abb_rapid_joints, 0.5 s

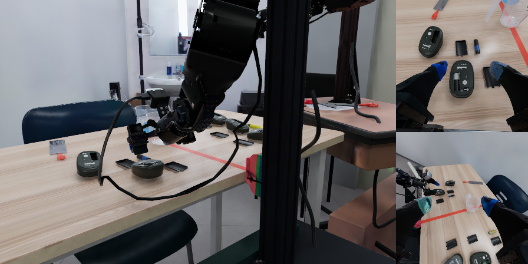R joints 23 82 -41 104 52 44 10, 275 -110 324, 32 90 -29, 95 -31 9, 91. L joints 26 -34 26 88 -34 15 -13, 226 188 71, 86 -9 -51, -10 -100 1, 79. Camera -405 620 289, 71 -66 -24, -68 -73 0
T_ROB_R: MoveAbsJ [23.5,81.8,-40.6,104.4,52.5,44.4,10.4], vmax, fine, tool0;
T_ROB_R: g_MoveTo 90.6;
T_ROB_L: MoveAbsJ [26.5,-34.3,25.7,88.3,-34.2,14.9,-13.5], vmax, fine, tool0;
T_ROB_L: g_MoveTo 79.0;

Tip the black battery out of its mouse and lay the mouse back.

T_ROB_L: MoveAbsJ [31.5,-35.1,24.7,81.9,-33.7,10.0,-27.3], vmax, fine, tool0;
T_ROB_L: g_MoveTo 79.4;
